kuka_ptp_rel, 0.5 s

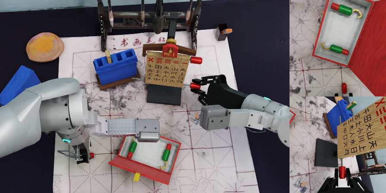R joints 54 57 -83 -100 12 6 5, 505 -95 99, 62 62 -48, 69 -15 71, 15. L joints -98 39 121 -102 -41 53 -41, 378 175 45, 0 0 -100, -100 -1 0, 23. Camera 164 52 808, 41 -3 -91, -6 -100 0

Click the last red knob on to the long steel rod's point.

R: GRIP(0.0)
L: PTP_REL {A1 3.04, A2 -0.82, A3 0.21, A4 1.61, A5 0.47, A6 -1.06, A7 2.17}
L: GRIP(23.4)
